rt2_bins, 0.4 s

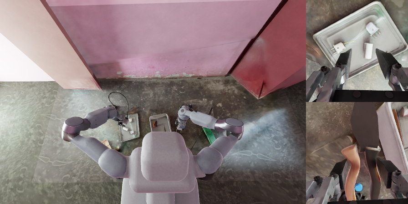R 372 -198 148, -3 -1 -100, 22 98 -1, 47. L 391 306 160, -4 -24 -97, -94 33 -4, 42. Camera -27 28 1550, 42 1 -91, -1 -100 -2

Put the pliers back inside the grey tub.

0 124 213 137 123 149 127 247 128 128 128 128 128 128 148
